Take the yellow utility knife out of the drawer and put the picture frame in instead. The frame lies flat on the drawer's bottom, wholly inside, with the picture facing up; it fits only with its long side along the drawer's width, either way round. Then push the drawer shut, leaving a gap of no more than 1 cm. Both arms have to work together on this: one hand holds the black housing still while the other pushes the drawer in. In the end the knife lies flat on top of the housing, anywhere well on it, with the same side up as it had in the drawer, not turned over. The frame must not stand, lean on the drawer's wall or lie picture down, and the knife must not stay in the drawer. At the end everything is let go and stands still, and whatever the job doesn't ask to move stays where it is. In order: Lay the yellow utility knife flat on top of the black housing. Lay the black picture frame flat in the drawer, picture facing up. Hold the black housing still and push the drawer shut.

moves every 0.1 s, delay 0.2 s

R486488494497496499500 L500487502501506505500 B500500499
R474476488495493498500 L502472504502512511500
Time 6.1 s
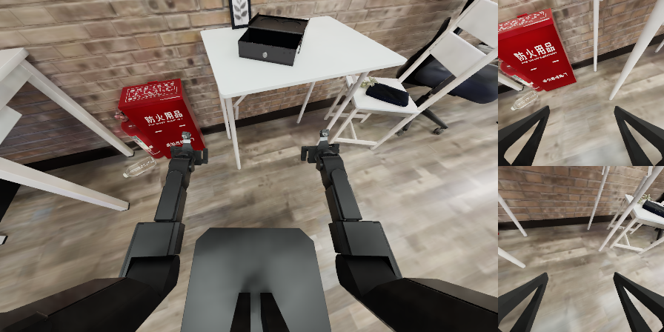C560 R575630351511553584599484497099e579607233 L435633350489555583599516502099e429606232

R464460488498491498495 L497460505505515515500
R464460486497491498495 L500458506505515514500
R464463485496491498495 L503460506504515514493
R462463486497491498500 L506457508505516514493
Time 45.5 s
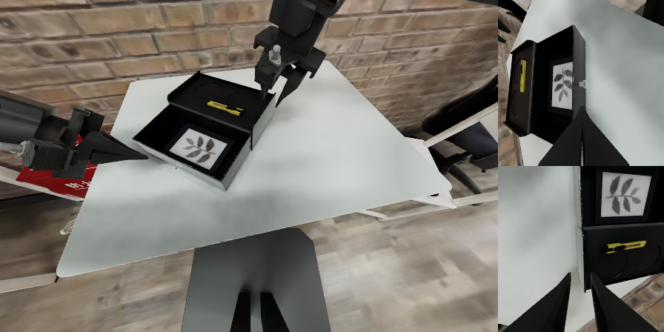C560 R511547317480598505413479546031e590491304 L448558289564575518462551423000e366509231

R496505505501500500500 L498510498
R496505504501499500500 L498509499
R496505504e494496501 L498509499
R496505504501499499500e493494501 L497509500
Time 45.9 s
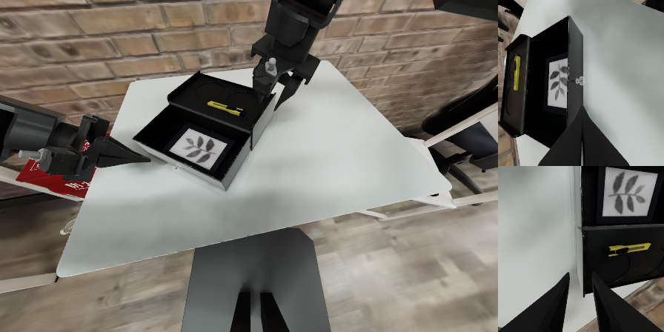C560 R511550318480598506413479545033e589493305 L448562290564575517461551423000e366509231

R499503503501499497500 L498509500
R497499503 L499506499
R499498504 L500503498
R499498505 L500502498
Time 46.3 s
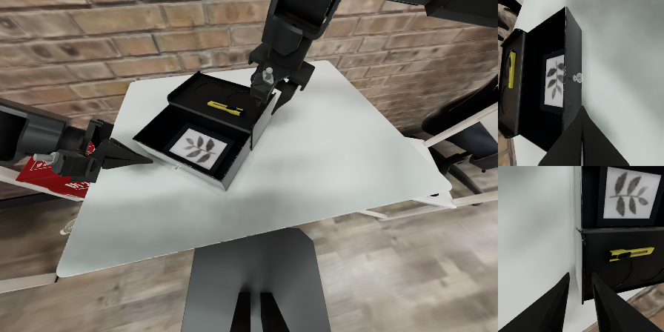C560 R510552317479598505412479543033e588494306 L447564290564575517462551423000e366510231

R500498505 L500502498
R500498505 L500502498
R499497504 L500502498
R499497503 L500501498
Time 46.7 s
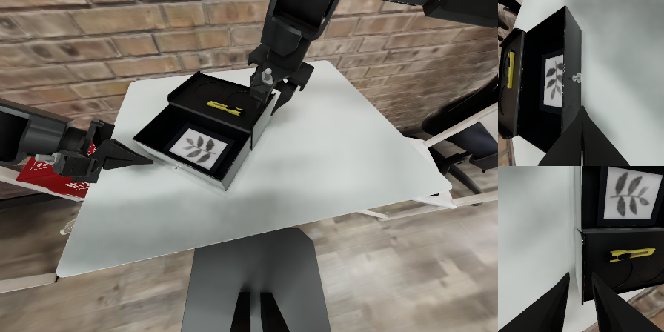C560 R510552318480598504412480544033e588494306 L447564290564575517462550423000e366510231

R500497502
hold
hold
hold
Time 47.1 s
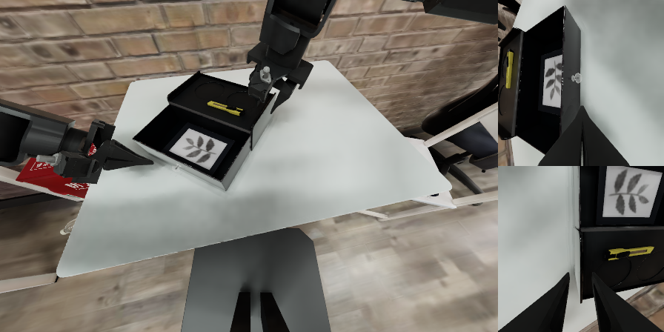C560 R509551319480598506412480543033e587493306 L447564290564575517462550422000e366510231

hold
R499504501 L500500501
R498509501
R497511499 L501500502
R496512497 L502500503
R497511496 L502499503
R497507496 L501499504
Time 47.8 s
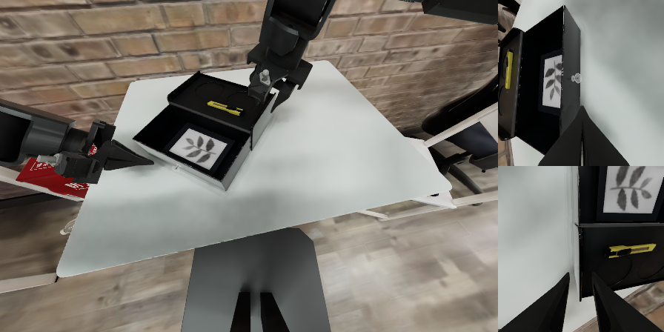C560 R509553320481598508412480543033e587493306 L448565290564575517461550423000e366510232

R498505497499500501488e499497500 L500499504
R498505497499500501488e499495499 L501499504
R501503496499499499472 L501499504
R500498497500499500479 L501499504
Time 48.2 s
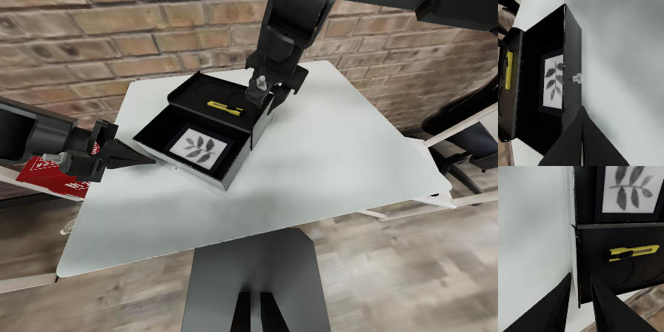C560 R509556320481598507413480545021e587494307 L448565291564575517461550423000e366510233

R498499497500499501493 L501498504
R499500497499499500494 L501498504
R499500496499499500494e499492498 L502498504
R499499498500499500494e499490498 L502498504
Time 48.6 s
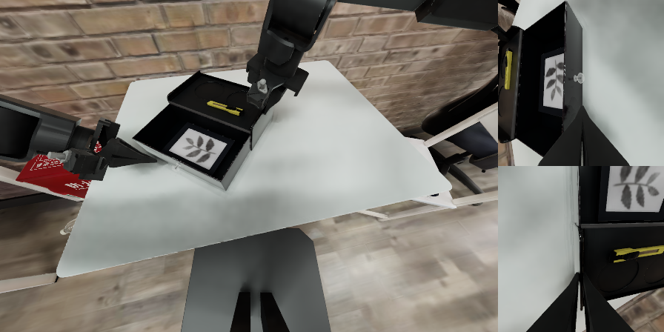C560 R509556320481598507413480544007e587494306 L448565292564575517461550423000e366511234

L505498510
L508497516
L513496526
L515495533
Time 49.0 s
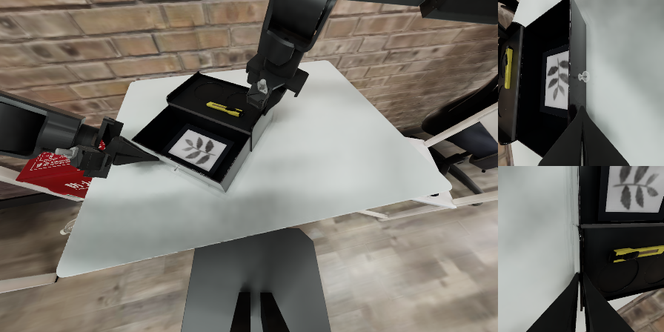C560 R509556319481598506412480544007e586492306 L450566295563576516461549422000e367512239

L517493539
Re499490497 L516492539
Re498489497 L514492535
L512493531
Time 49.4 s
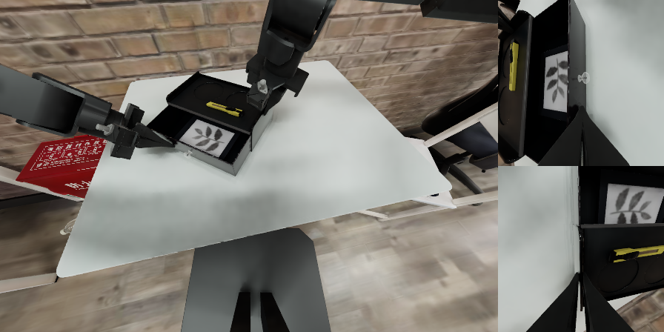C560 R509556319481598506412480544007e586491306 L456566306564576515460549422000e370516252

L509493526
L505493517
L503493514
L503493514
